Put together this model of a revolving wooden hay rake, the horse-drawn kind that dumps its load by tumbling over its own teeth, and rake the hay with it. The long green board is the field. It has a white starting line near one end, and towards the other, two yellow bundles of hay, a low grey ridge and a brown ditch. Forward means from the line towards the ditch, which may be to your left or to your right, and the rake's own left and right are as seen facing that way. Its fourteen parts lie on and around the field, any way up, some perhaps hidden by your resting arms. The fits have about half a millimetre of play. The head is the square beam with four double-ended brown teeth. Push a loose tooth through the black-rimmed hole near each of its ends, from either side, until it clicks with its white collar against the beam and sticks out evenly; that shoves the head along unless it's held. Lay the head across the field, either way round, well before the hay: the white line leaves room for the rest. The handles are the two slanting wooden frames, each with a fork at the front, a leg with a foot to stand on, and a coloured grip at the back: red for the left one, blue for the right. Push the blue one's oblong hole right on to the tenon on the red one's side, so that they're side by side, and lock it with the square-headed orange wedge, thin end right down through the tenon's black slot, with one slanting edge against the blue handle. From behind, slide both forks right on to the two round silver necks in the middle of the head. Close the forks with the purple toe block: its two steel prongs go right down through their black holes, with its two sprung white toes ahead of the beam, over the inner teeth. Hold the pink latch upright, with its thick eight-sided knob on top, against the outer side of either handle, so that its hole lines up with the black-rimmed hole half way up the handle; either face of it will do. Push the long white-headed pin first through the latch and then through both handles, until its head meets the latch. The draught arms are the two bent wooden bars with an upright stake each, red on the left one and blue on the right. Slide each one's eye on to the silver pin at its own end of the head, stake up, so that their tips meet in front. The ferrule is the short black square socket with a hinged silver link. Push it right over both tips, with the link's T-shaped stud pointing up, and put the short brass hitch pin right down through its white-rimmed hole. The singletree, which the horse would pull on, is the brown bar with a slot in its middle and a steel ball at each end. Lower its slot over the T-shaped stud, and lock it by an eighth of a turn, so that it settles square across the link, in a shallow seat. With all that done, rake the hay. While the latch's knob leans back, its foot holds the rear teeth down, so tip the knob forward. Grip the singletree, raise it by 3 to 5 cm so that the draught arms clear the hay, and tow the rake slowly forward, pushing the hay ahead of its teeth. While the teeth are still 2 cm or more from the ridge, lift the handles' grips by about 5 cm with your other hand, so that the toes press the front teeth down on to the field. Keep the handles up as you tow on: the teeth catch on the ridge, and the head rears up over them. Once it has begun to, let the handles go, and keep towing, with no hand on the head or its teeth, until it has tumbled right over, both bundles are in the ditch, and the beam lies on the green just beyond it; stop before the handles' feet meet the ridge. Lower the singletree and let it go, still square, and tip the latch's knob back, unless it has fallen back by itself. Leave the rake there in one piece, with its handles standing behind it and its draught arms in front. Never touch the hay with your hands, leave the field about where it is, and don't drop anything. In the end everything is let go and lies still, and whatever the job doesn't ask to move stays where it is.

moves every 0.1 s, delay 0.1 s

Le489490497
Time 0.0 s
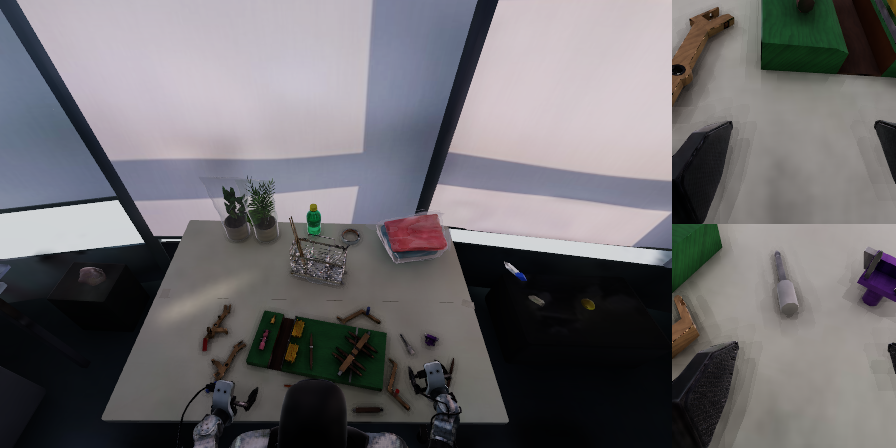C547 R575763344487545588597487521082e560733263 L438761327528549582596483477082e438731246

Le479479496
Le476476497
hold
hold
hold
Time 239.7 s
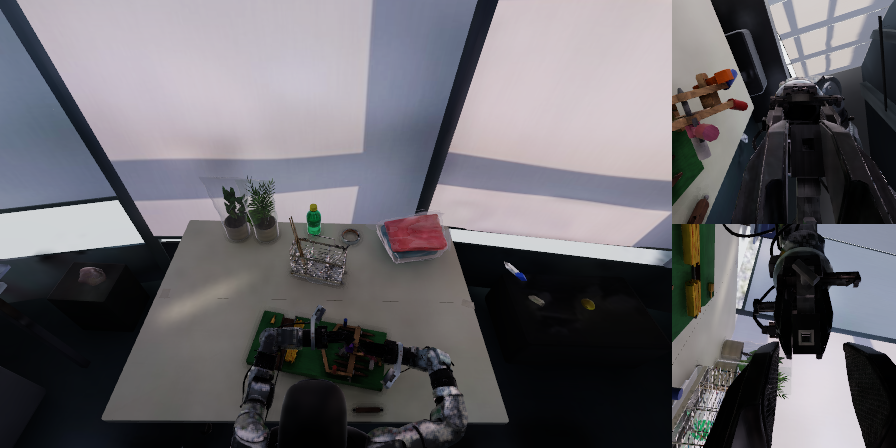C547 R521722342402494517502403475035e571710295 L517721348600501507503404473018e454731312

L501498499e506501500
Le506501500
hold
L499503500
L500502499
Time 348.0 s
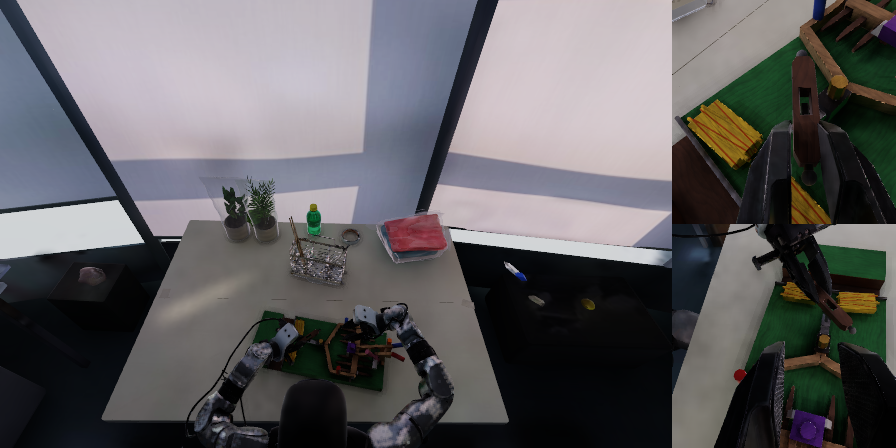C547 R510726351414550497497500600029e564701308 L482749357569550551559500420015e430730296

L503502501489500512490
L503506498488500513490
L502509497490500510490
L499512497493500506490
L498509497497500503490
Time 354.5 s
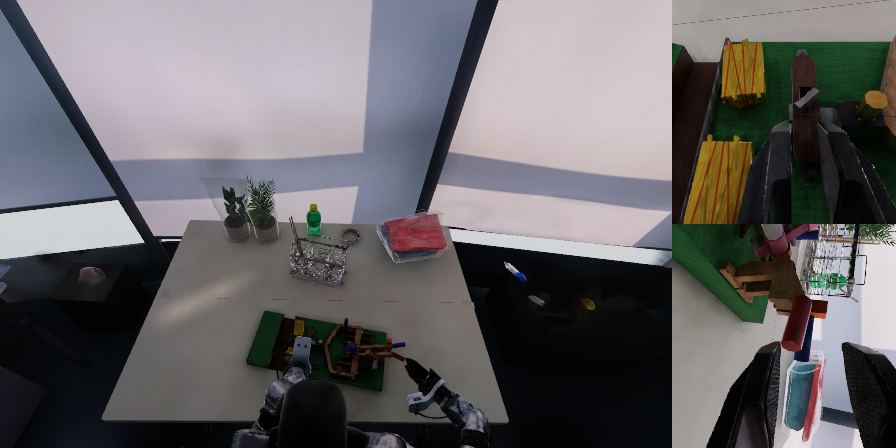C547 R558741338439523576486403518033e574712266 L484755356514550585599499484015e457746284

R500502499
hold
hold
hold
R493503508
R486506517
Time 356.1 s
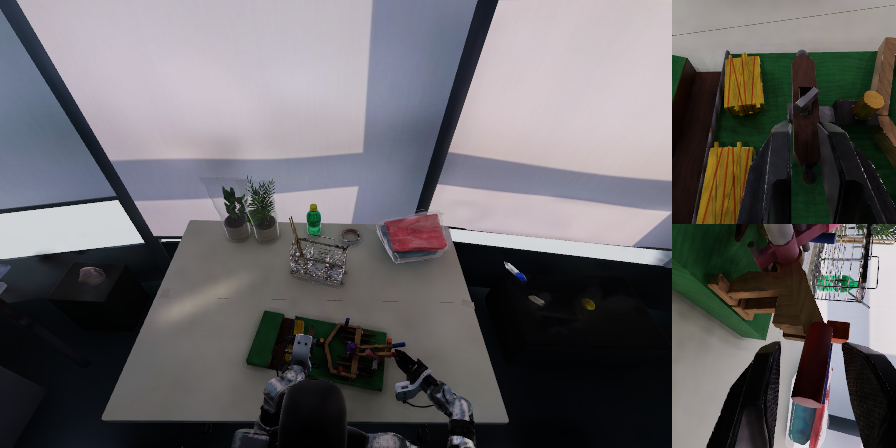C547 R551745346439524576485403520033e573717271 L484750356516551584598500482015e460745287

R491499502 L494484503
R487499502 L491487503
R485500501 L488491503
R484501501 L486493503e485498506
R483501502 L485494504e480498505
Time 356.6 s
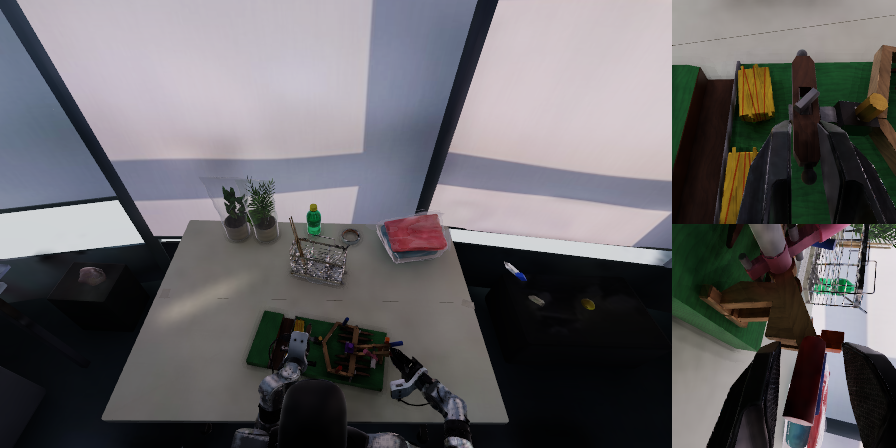C547 R547745347439524576485403519033e572719271 L482746356517552584598499481015e461745290

R482500502 L483494505
R480500502 L482494505501499497490
R479500502 L478494506
R478501502 L476495506e473495501
R479500502 L478494506e470493499
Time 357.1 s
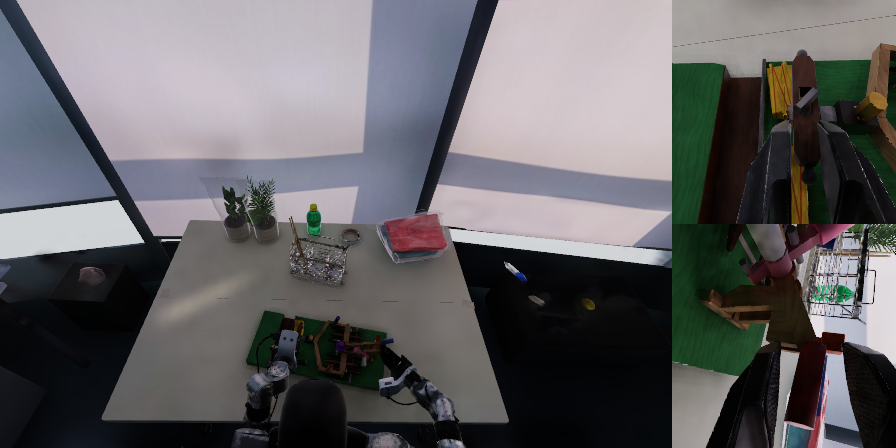C547 R540745348440524576486403519033e570722270 L474746356517552584598499481015e453744291

R482499502 L482494506502498498490
R485500502 L487494505502498497490
R487500501 L487494505502498498490
R488501501 L486494505502498498490
R489500500 L487494505502498498490e483493498
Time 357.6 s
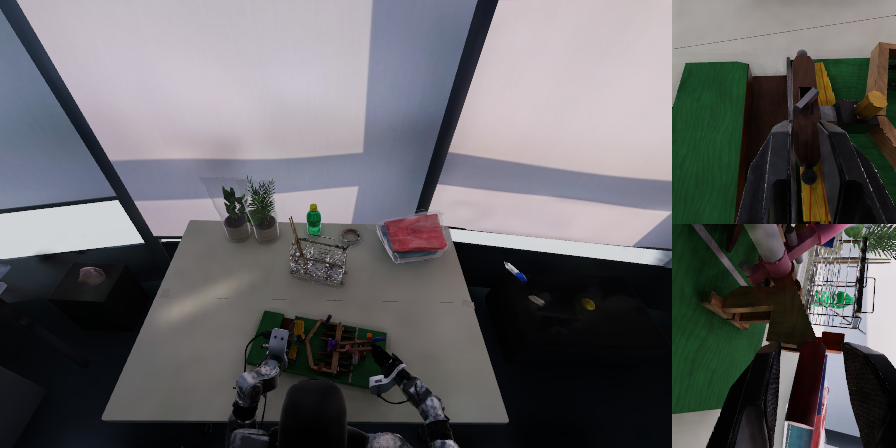C547 R533745349440524576487403520033e569725270 L468746357517552584598499480015e444742290

R489500500 L487494505502498499490e482493497
R489500500 L488494505503497499490
R491500501 L493495505502498498490
R494500500 L493495505502498498490
R496500500 L494494505502498499490
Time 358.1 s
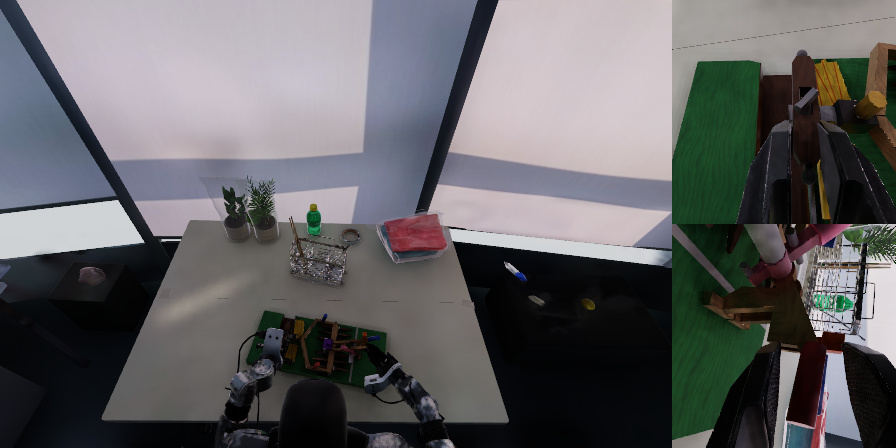C547 R530745350440524576486403520033e568726270 L465746357517552583598499480015e439740289

R497500499 L495493505503498499490
R497500499 L495493504503497499490
R497500499 L495493505503497499490
R497500499 L495493504503498499490
R498500500 L496494504502498499490
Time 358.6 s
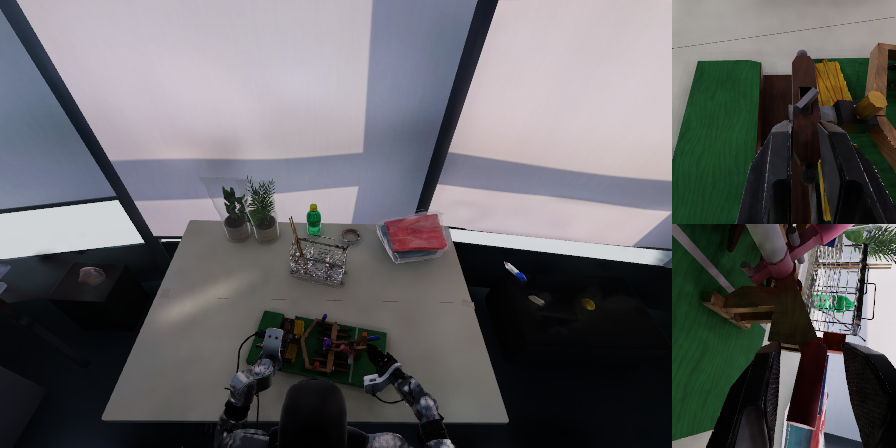C547 R530745350440524576486403520033e567726271 L465746358518552584598498481015e439740289

L497495503
L498497502
hold
hold
hold
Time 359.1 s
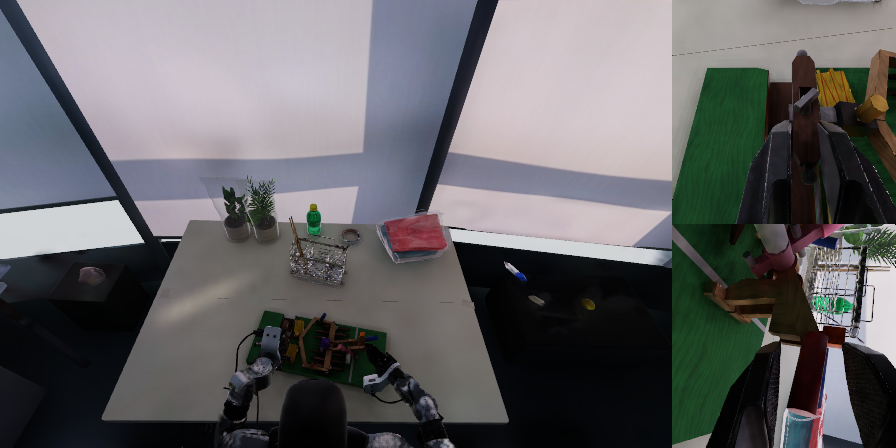C547 R529745350439524576485403519033e567727271 L463745359516550585598498483015e439740289

R500498502 L499500500
R499497503 L498500500
R497494504 L496500501
R495492503 L494500501
R489488503 L491500502501499501490
R484485502 L489500502
R479482503 L487500502
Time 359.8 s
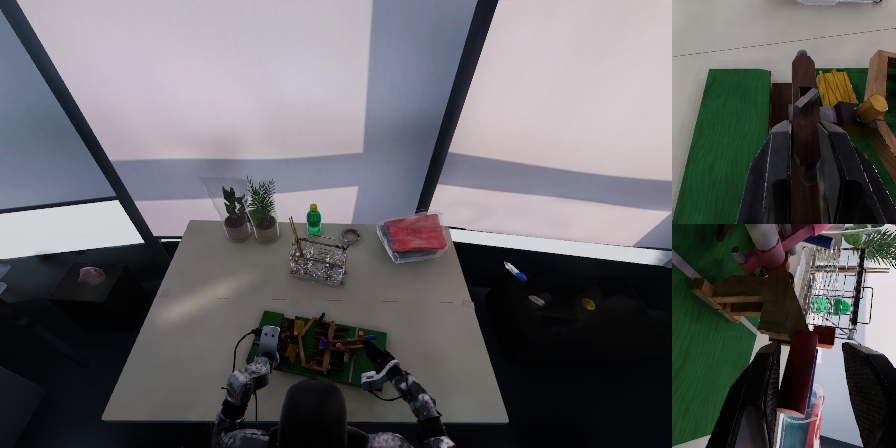C547 R527742351440525576484403519033e567727272 L462744359517550585598498482015e437739289

R477481502 L486500502e487493495
R476480502 L485500502e487493495
R476481502 L486501502
R476481503 L488501502
R475483502 L486500502
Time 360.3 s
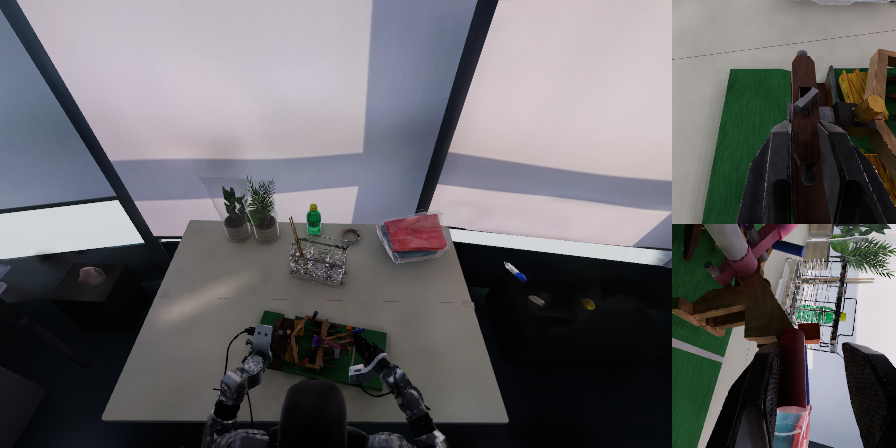C547 R518735353440524576485403519033e564730276 L457745360516550585598498482015e433737287

R477489501 L484500502
R480495501 L484500502
R481498501 L484500502
R481499501 L484500502
R481499500 L484500502
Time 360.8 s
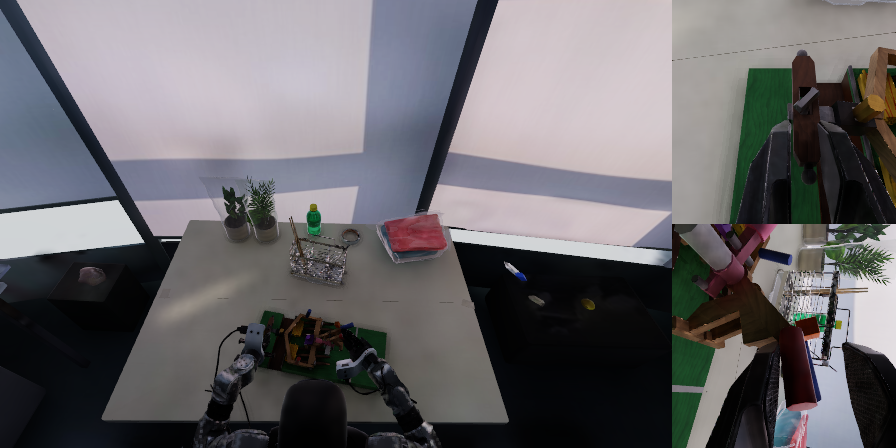C547 R510731355440524576487403520033e560733281 L451745361516550585599498483015e430734285

R482499500 L485500502
R484499500 L486500502
R486498500 L486500502
R491498499 L487500502
R494499499 L487500501
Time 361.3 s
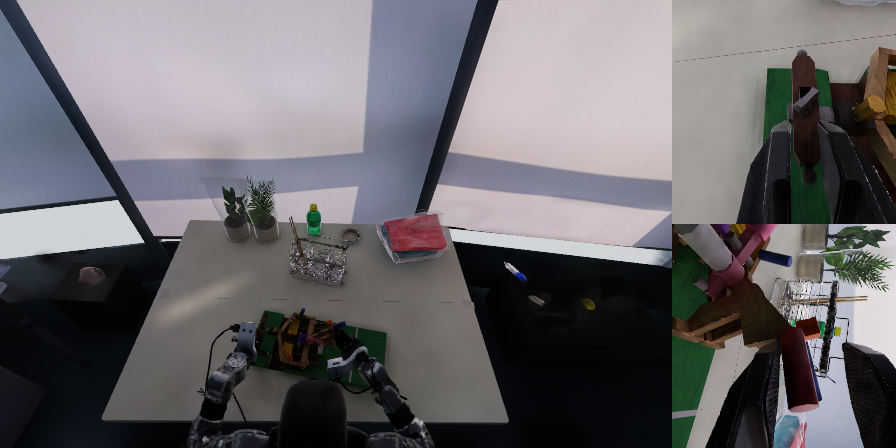C547 R504731356440525576486403520033e557736284 L446745362516550585598498483015e427732284

R500498499 L488499501
R503497499 L488499501
R503496499 L490499501
R502497499 L489499501
R500497499 L487499501
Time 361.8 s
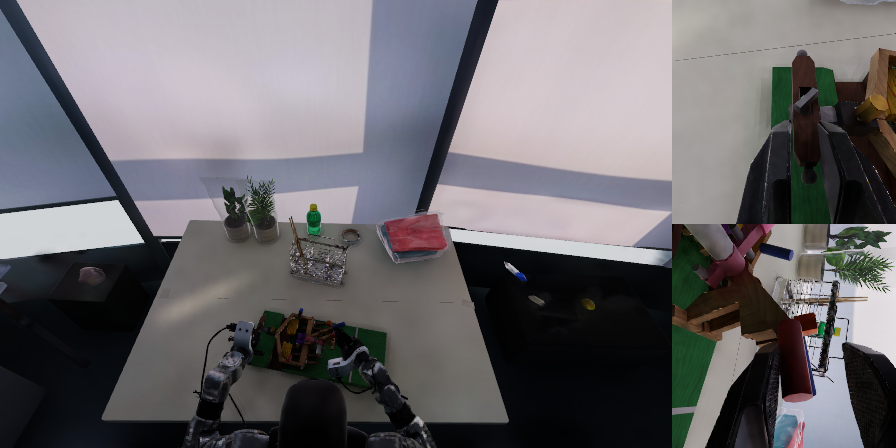C547 R505731356440525576485403520033e557735284 L444745362518550584598496481015e426731284

R500498499 L485498502
R500499499 L483498502501498503490
L484498502501497503490
L485498502501496504490
L485498502501496504490
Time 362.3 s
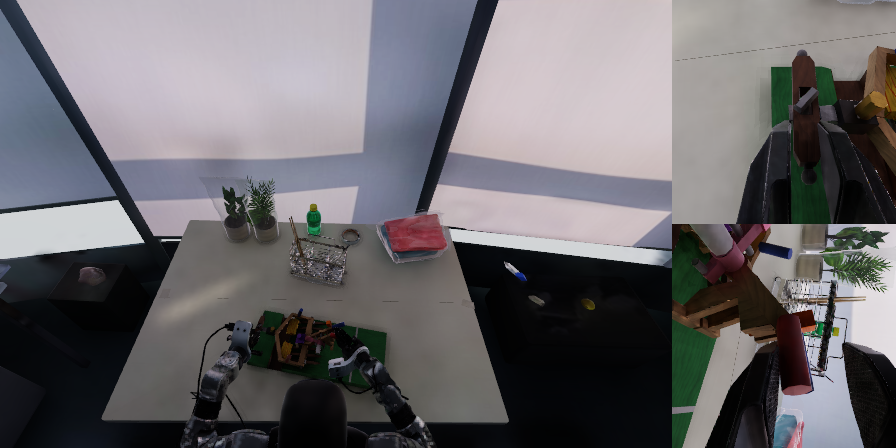C547 R505731355440524576485403519033e558735284 L443745362522550584597494478015e425730283

L485498502501496504490
L486497502501496504490
L486497502502495504490
L486497502502495504490
L487497502502496504490
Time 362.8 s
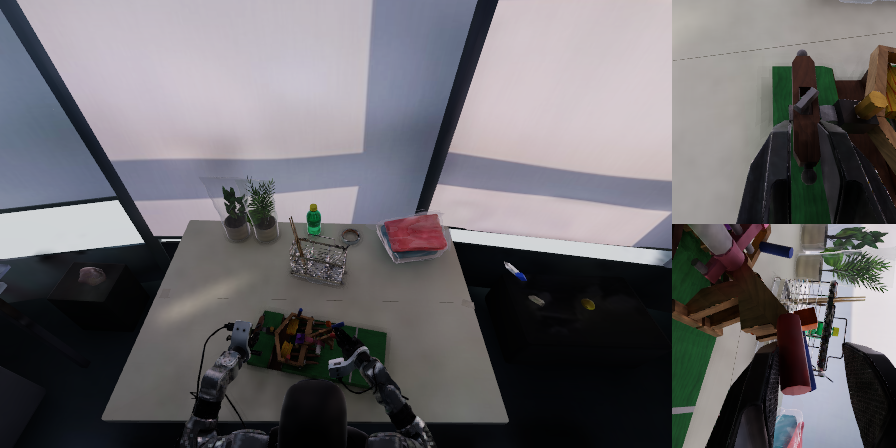C547 R505731355440524576485403519033e558735284 L443745362521550584598494479015e425730283

L489498501501496503490
L489498501501497503490
L489498501501496503490
L489498501501496503490
L489498501501496503490
